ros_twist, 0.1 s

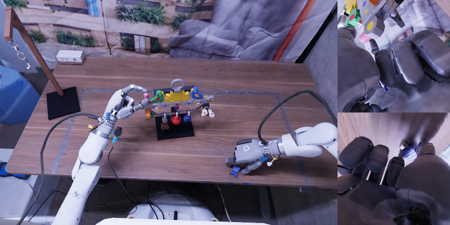R 385 -252 14, 0 0 -100, -45 -90 0, 44, tips -53 -138 241, -50 -193 241, -19 -135 143, 4 -133 146, 21 -137 140. L 524 123 280, 18 -98 -2, 98 18 5, 29, tips -81 147 216, -80 185 217, -35 141 113, -14 141 110, 7 145 107. Camera 30 10 881, 58 4 -81, 6 -100 0

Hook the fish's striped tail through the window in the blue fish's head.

right_twist: {linear: {x: 0.001, y: 0.014, z: -0.003}, angular: {x: 0.01, y: -0.03, z: -0.01}}
right_gripper: {position: 0.031}
right_thumb: {thumb_x: 0.018, thumb_y: -0.037, thumb_z: -0.008}
right_index: {index_x: 0.016, index_y: 0.046, index_z: -0.006}
right_middle: {middle_x: 0.000, middle_y: 0.000, middle_z: 0.000}
right_ring: {ring_x: 0.000, ring_y: 0.000, ring_z: 0.000}
right_little: {little_x: 0.000, little_y: 0.000, little_z: 0.000}
left_twist: {linear: {x: 0.000, y: 0.000, z: 0.000}, angular: {x: 0.00, y: 0.00, z: 0.00}}
left_gripper: {position: 0.031}
left_thumb: {thumb_x: 0.000, thumb_y: 0.000, thumb_z: 0.000}
left_index: {index_x: 0.000, index_y: 0.000, index_z: 0.000}
left_middle: {middle_x: 0.000, middle_y: 0.000, middle_z: 0.000}
left_ring: {ring_x: 0.000, ring_y: 0.000, ring_z: 0.000}
left_little: {little_x: 0.000, little_y: 0.000, little_z: 0.000}
